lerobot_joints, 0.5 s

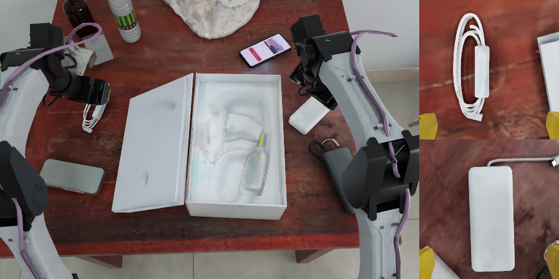R joints 14 134 131 -73 21 56, 508 -249 134, 31 -29 -91, -70 -71 -1, 80. L joints 5 122 112 -58 5 15, 501 342 138, 38 -5 -92, -19 -98 -3, 79. Camera 13 -15 846, 45 5 -89, 2 -100 -4
{"right_j1.pos": 13.6, "right_j2.pos": 134.3, "right_j3.pos": 131.3, "right_j4.pos": -72.5, "right_j5.pos": 20.7, "right_j6.pos": 55.6, "right_grip.pos": 85, "left_j1.pos": 4.9, "left_j2.pos": 122.2, "left_j3.pos": 111.9, "left_j4.pos": -57.5, "left_j5.pos": 4.6, "left_j6.pos": 15.2, "left_grip.pos": 83}

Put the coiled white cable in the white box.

{"right_j1.pos": 13.6, "right_j2.pos": 134.3, "right_j3.pos": 131.3, "right_j4.pos": -72.5, "right_j5.pos": 20.7, "right_j6.pos": 55.6, "right_grip.pos": 85, "left_j1.pos": 7.8, "left_j2.pos": 133.1, "left_j3.pos": 113.5, "left_j4.pos": -51.2, "left_j5.pos": 6.8, "left_j6.pos": 18.4, "left_grip.pos": 84}
